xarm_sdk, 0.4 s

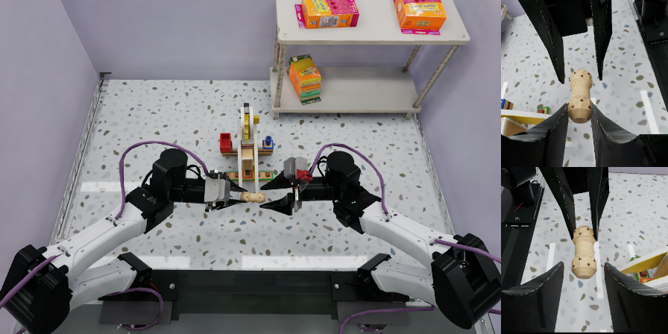R 183 -22 192, 2 99 -12, 100 -1 6, 43. L 181 32 193, 3 -98 -22, -96 3 -27, 26. Camera -170 15 961, 49 0 -87, 0 -100 1
right.set_servo_cartesian([183.4, -22.3, 192.3, 153.2, -82.6, 115.9])
right.set_gripper_position(423)
left.set_servo_cartesian([180.7, 31.7, 193.3, -129.2, -70.0, -140.8])
left.set_gripper_position(254)

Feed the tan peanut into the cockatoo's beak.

right.set_servo_cartesian([182.0, -39.0, 190.1, 161.6, -82.6, 107.7])
right.set_gripper_position(434)
left.set_servo_cartesian([180.7, 31.7, 193.5, -129.3, -69.9, -140.7])
left.set_gripper_position(0)
